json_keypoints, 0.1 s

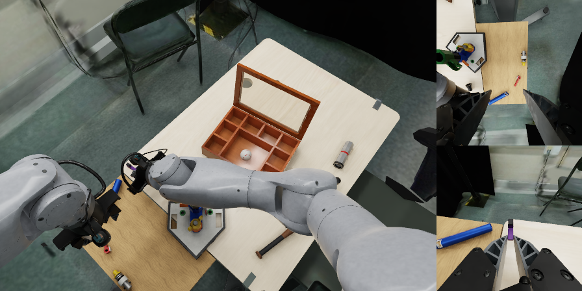R 538 22 50, 63 33 -70, 46 -89 0, 9. L 357 132 219, 1 -3 -100, -31 95 -3, 56. Camera 91 -19 902, 41 -23 -88, -48 -88 0
{"right": {"points": [462.0, -17.4, 134.6, 531.2, 35.1, 50.5, 544.5, 9.4, 50.5]}, "left": {"points": [356.0, 135.0, 338.8, 344.9, 167.8, 217.8, 368.8, 95.8, 219.8]}}

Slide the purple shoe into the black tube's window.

{"right": {"points": [462.5, -18.5, 139.6, 534.0, 29.9, 55.7, 543.1, 12.1, 55.6]}, "left": {"points": [355.9, 134.9, 339.0, 344.6, 168.4, 218.0, 369.0, 95.0, 220.2]}}
